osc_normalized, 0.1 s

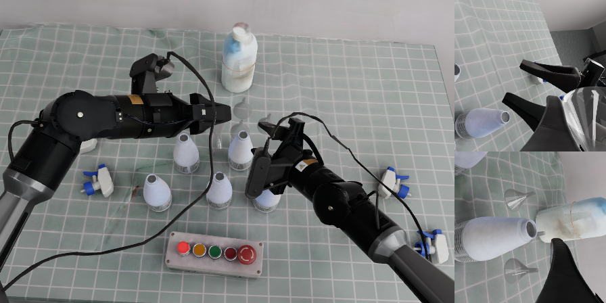R 346 -72 215, 73 49 -48, 62 -19 76, 46. L 317 17 344, 36 -80 -48, -34 -59 73, 46. Camera -2 3 861, 44 -2 -90, 2 -100 3

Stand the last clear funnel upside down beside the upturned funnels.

[-0.069, -0.010, 0.032, 0.005, -0.099, 0.027, 0.08, 0.016, -0.024, -0.048, -0.014, 0.108, 0.010, 0.20]
